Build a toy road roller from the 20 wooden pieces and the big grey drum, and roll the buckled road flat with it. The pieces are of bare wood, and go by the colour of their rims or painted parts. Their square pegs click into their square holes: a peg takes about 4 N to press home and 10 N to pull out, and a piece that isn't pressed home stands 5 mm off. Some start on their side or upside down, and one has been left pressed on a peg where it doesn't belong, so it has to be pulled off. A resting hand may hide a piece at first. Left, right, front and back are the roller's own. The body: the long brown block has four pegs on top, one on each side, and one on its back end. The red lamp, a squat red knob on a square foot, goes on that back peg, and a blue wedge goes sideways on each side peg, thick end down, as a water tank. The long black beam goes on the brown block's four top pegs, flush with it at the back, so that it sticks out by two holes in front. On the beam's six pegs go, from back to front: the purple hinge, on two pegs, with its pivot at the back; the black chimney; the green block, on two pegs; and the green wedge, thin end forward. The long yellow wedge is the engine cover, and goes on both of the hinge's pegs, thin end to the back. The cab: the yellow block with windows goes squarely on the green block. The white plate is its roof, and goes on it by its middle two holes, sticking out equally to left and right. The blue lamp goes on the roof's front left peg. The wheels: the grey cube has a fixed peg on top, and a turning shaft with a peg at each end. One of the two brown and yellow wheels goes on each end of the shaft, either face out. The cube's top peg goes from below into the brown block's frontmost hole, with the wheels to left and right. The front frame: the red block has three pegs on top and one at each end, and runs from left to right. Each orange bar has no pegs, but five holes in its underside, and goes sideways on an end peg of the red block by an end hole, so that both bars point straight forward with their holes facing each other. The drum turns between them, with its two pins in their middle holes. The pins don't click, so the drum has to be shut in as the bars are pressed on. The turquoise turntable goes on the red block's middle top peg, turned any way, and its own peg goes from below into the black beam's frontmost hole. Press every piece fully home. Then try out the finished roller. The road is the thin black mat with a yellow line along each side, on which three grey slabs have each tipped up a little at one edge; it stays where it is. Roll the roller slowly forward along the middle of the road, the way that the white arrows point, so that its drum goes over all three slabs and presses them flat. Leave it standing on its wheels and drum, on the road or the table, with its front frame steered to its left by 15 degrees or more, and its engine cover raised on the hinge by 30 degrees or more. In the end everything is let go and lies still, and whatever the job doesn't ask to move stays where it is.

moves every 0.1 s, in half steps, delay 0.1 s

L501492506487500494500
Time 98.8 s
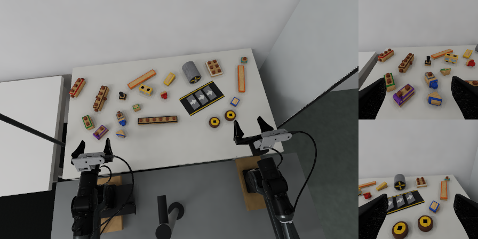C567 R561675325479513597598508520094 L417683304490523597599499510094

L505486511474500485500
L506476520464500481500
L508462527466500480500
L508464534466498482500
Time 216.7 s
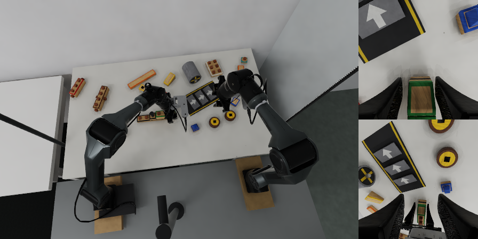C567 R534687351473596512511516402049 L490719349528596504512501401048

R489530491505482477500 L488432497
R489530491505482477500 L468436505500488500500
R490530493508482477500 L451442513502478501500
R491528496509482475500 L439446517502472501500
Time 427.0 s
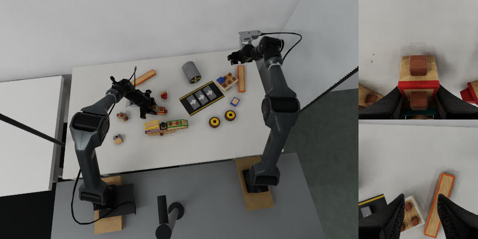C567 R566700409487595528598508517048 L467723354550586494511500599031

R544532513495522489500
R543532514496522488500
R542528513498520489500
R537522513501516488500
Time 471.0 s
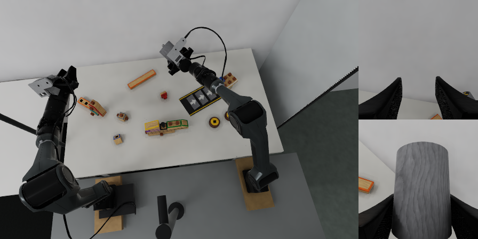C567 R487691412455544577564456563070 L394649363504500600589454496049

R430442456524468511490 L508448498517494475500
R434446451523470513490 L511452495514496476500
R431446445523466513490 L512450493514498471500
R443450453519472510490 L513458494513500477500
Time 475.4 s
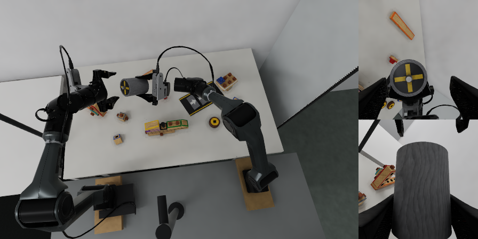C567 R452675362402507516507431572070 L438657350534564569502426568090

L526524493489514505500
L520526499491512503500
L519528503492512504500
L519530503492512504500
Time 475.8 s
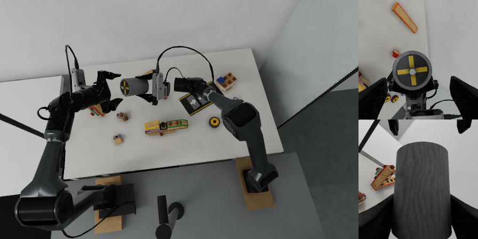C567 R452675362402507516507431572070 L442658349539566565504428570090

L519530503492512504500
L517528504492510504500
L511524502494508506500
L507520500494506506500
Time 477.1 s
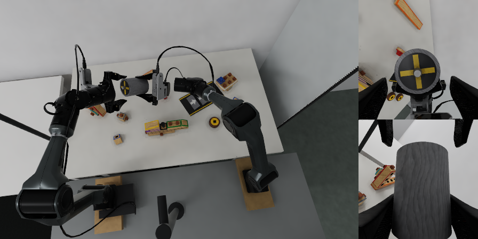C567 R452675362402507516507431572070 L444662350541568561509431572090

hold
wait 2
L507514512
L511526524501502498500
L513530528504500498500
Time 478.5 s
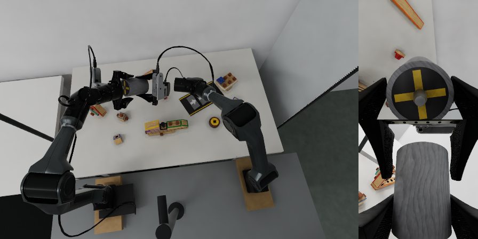C567 R452675362402507516507431572070 L448670357542568560510431571090

L504506508
L504502505
L502500504
hold
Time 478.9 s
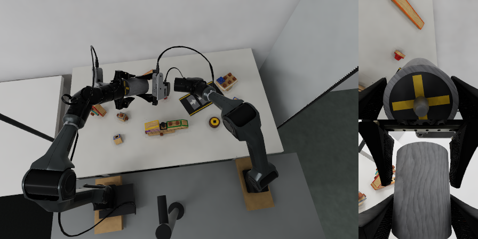C567 R452675362402507516507431572070 L449672358542568560510431572090

hold
L500496500
L500494500
L500496500501498498460
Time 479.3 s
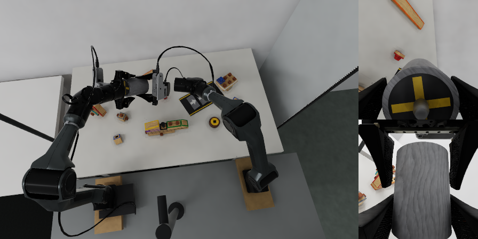C567 R452675362402507516507431572070 L449672358542568560510431572090

L501496498501500498460
L501496498501500498460
L499496497500500500460
L499496497500500500460
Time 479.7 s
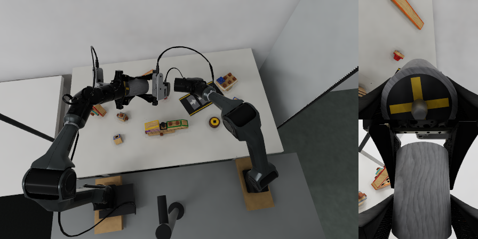C567 R452676361402507516506431572070 L449672358542568561509431571069

L501496498500500500460
L501496498
L501496498
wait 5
R499500502500500500519
R501500503500500500519
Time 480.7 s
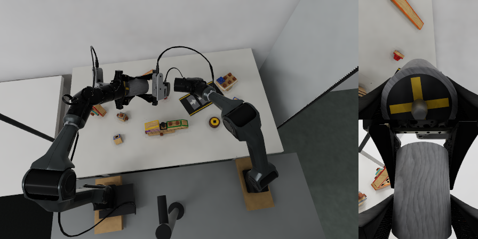C567 R452675361402507516506431572071 L449672358541568561509430571069

R501500503500500500516
hold
L496498502
L496498502
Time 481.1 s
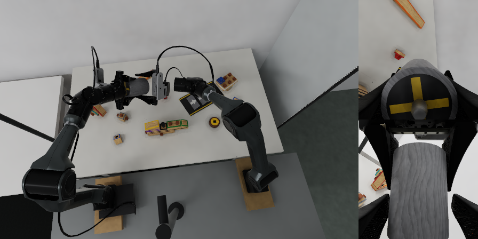C567 R452675361401507516507431572088 L450672358542568560510431572069

L496498502
R526504498 L496498502
R551504495 L498498503
R570504491 L498498503
R576500486 L496498502
R575500480 L496498502
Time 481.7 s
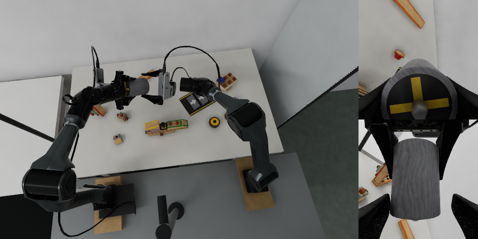C567 R460675362402507518508432572088 L450672358542568560510431572069

R574504475
R549506477 L475498520503506514490
R525508483 L451498537503514528490
R507510486 L431504546500520540490
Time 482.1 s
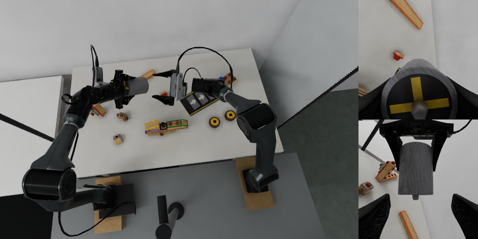C567 R470673361402506518509431572088 L448670359541568561512430570069

R503514488 L423516545495522544490
R502514489 L446520527493516532490
R502514489 L442520522492514531490
R501512491 L432518522491514535490
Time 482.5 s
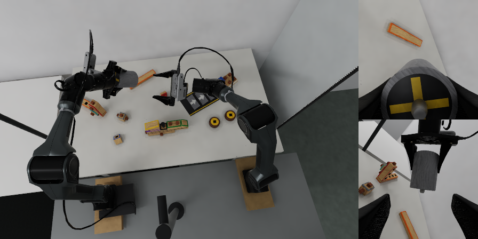C567 R471673359402506517508431571088 L437671367531576557533435568069

R501510496 L439514520493512532490
R501508498 L429516518491510532490
R500506500 L422516516490510534490
R500506500 L430514511489510531490
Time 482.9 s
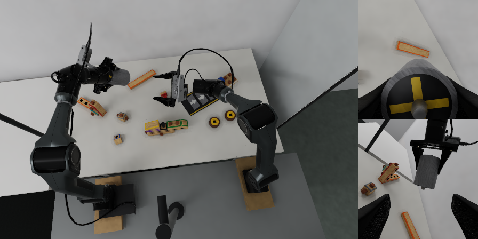C567 R471674359401506516507431572088 L428672371523581554546442568069

R499504502 L430514509489508531490
R499504502 L427514505487508530490
R499504502 L426514504488506528490
L426516499487506527490
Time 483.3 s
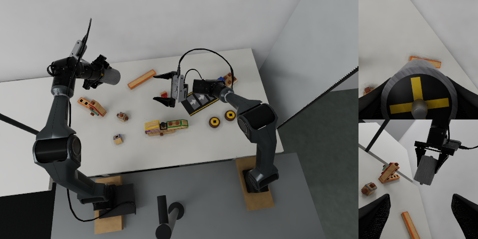C567 R471674359401506516507431572088 L417673374513586549556453568069

L430516497487504527490
L432516494485504526490
L432516491485504526490
L429516487483504525490
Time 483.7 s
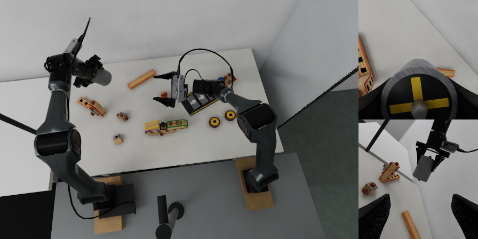C567 R471674359401507516507431572088 L407676375504590544562464569070

L430520483482502524490
L432522479482502524490
L434528476480502523490
L437530473478502522490
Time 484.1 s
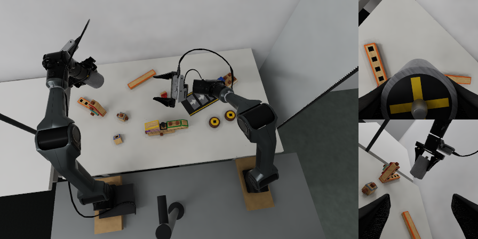C567 R471674359401507516507431572088 L397680374495593536567477571070

L443538467476502518490
L448544463475502517490
L454550457474502514490
L458556451472502513490
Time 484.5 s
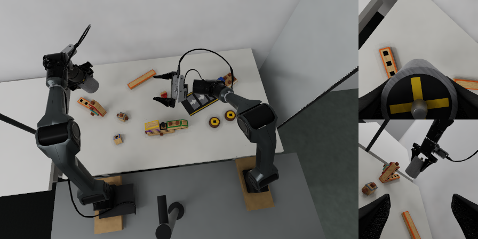C567 R471674359401507516507431572088 L390686371490596527568487572070

L463558447471500512490
L466554449473502511490
L470542454476502511490
L476536460480502508490
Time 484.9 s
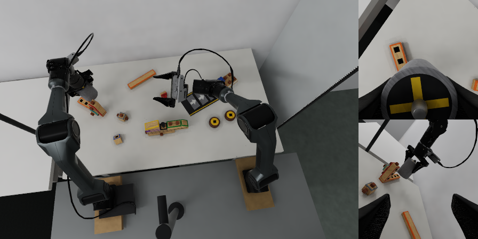C567 R471674359401507516507431572088 L388694367488598518569495573070

L480530465483502508490
L482526466486502507490
L482524469486500507490
L482520469487500508490
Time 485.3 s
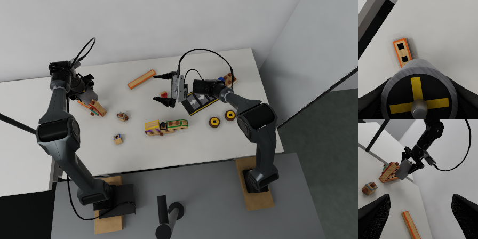C567 R471674359401507516507431572088 L387699364488598513569498573070

L482520469486500507490
L482520469486500507490
L482518469486500507490
L484514470487500508490
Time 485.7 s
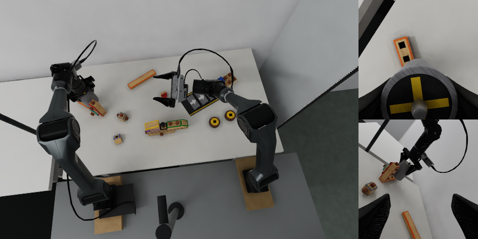C567 R471674359401507516507431572088 L387702363488599512569500573070

L484508473488500507490
L484504473490500508490
L486502474490500508490
L486502474490500508490
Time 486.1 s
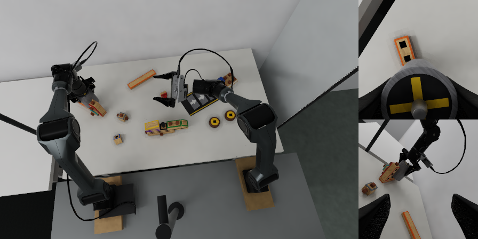C567 R471674359401507516507431572088 L386703363488599511569500573070

L486502474490500508490
L488500478491500506490
L494496484493500503490
L498494489
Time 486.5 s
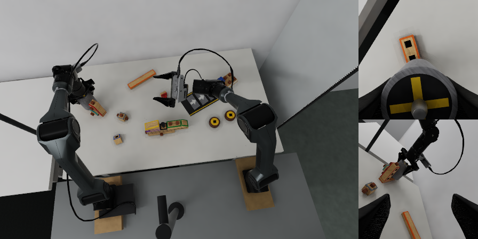C567 R471674359401507516507431572088 L385704361485599508569505572070

L499494494
L499496497
hold
hold
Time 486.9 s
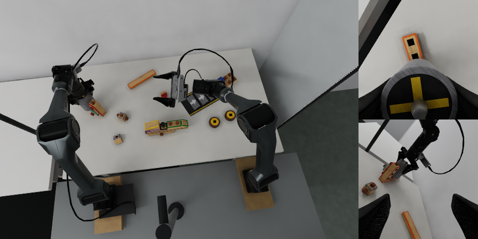C567 R471674359401507516507431572088 L385703360485599506569506572070

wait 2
L498504499500502500490
L497508498500504500490
L498510499
L498510503
L500508507
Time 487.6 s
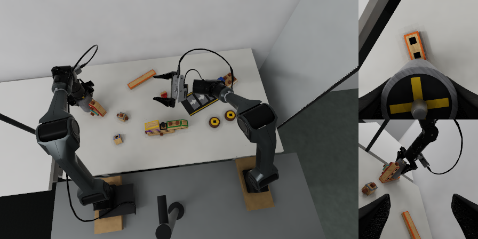C567 R471674359401507516507431572088 L384704359485599505569507572070

L500508507
L499508504
L499508504
L500506507
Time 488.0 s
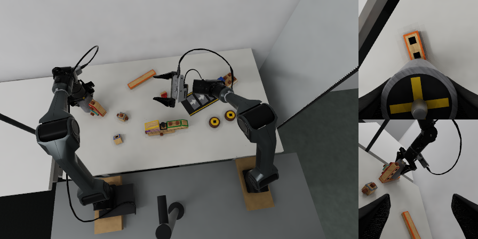C567 R471674359401507516507431572088 L384705359485599505570506572070

L500506507
L500506507
L500506507
L498506506
